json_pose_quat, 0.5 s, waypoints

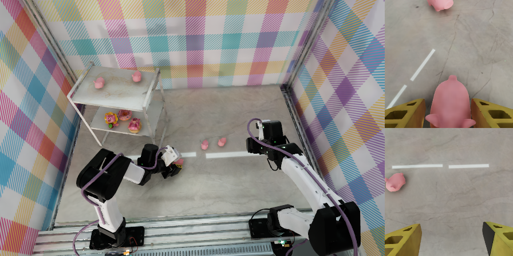R 307 -274 150, 63 0 -78, 1 -100 0, 57. L 302 70 13, 38 -72 -58, -88 -47 1, 39. Camera -161 28 977, 56 -3 -83, -6 -100 0
{"right": {"position": [0.307, -0.274, 0.150], "rotation": [0.000, 0.943, 0.005, 0.332], "gripper": 0.057}, "left": {"position": [0.302, 0.070, 0.013], "rotation": [0.239, 0.763, -0.455, 0.391], "gripper": 0.039}}

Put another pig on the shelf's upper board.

{"right": {"position": [0.307, -0.274, 0.149], "gripper": 0.058}, "left": {"position": [0.299, 0.075, 0.017], "rotation": [0.239, 0.763, -0.455, 0.392], "gripper": 0.013}}
